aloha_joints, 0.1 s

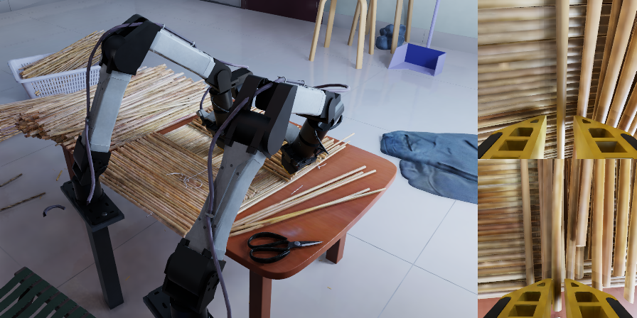R joints 18 135 112 -56 -23 -72, 453 -16 38, 4 43 -90, 100 2 5, 8. L joints -6 116 80 -44 -1 -99, 412 193 22, 19 0 -98, 98 7 19, 20. Camera -242 -688 671, 52 67 -53, 79 -61 0
[-0.102, 2.016, 1.393, -0.760, -0.017, -1.734, 0.22, 0.307, 2.350, 1.948, -0.986, -0.400, -1.253, 0.09]

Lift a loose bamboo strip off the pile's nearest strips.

[-0.102, 2.016, 1.393, -0.760, -0.017, -1.734, 0.21, 0.306, 2.346, 1.940, -0.982, -0.396, -1.247, 0.00]
